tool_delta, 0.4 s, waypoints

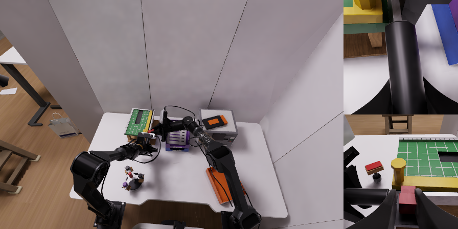R -96 829 527, -91 42 4, 4 0 100, 19. L -126 892 455, 26 80 54, 96 -16 -22, 20. Camera 972, 1 79 62, 100 -2 0

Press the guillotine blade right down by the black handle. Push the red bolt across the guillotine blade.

R499498497502500499496 L500500502499499501490
